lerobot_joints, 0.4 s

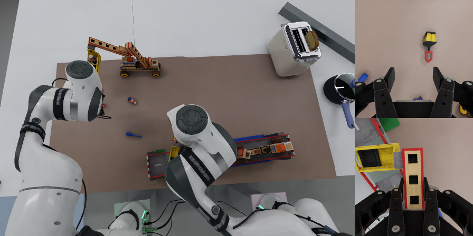R joints -80 -30 113 -80 28 90 -35, 388 94 253, -4 -3 -100, 94 -33 -3, 32. L joints -6 5 5 -109 18 113 -118, 579 502 177, -1 28 -96, 92 38 10, 64. Camera 324 140 934, 23 -2 -97, -5 -100 1
{"right_j1.pos": -80.0, "right_j2.pos": -30.3, "right_j3.pos": 112.5, "right_j4.pos": -80.0, "right_j5.pos": 27.9, "right_j6.pos": 89.9, "right_j7.pos": -34.7, "right_grip.pos": 36, "left_j1.pos": -6.1, "left_j2.pos": 5.0, "left_j3.pos": 4.6, "left_j4.pos": -108.6, "left_j5.pos": 18.1, "left_j6.pos": 112.8, "left_j7.pos": -118.3, "left_grip.pos": 73}

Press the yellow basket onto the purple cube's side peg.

{"right_j1.pos": -84.3, "right_j2.pos": -33.5, "right_j3.pos": 114.5, "right_j4.pos": -74.5, "right_j5.pos": 27.3, "right_j6.pos": 85.1, "right_j7.pos": -36.3, "right_grip.pos": 0, "left_j1.pos": -5.4, "left_j2.pos": 16.0, "left_j3.pos": 6.6, "left_j4.pos": -99.8, "left_j5.pos": 24.3, "left_j6.pos": 110.1, "left_j7.pos": -113.3, "left_grip.pos": 73}
